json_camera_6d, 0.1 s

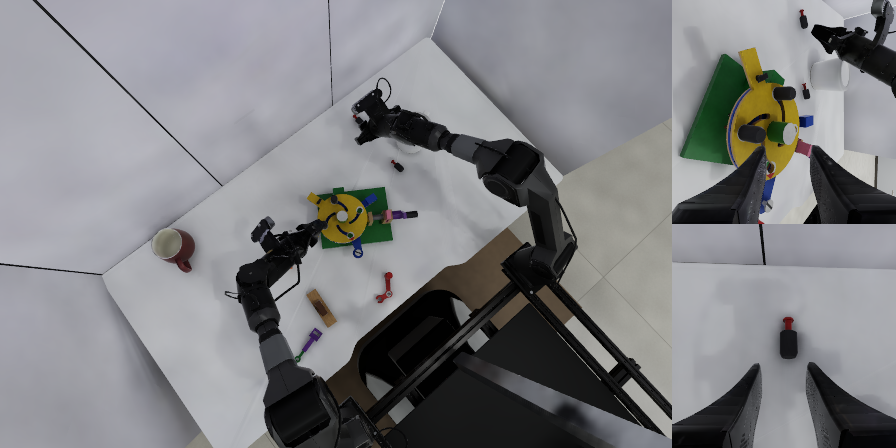R 88 -280 1035, -33 -28 90, 77 -64 8, 31. L -51 11 866, 52 -49 70, 50 -48 -72, 32. Camera 1022, 0 -20 -98
{"right": {"position": [0.088, -0.280, 1.035], "rotation": [-0.553, -0.717, -0.424, 0.766, -0.638, 0.079], "gripper": 0.031}, "left": {"position": [-0.051, 0.011, 0.866], "rotation": [-0.687, -0.726, 0.005, 0.503, -0.481, -0.718], "gripper": 0.032}}

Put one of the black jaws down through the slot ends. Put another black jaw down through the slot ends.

{"right": {"position": [0.091, -0.280, 1.042], "rotation": [-0.545, -0.721, -0.428, 0.771, -0.632, 0.082], "gripper": 0.032}, "left": {"position": [-0.051, 0.011, 0.866], "rotation": [-0.687, -0.727, 0.005, 0.504, -0.481, -0.718], "gripper": 0.032}}
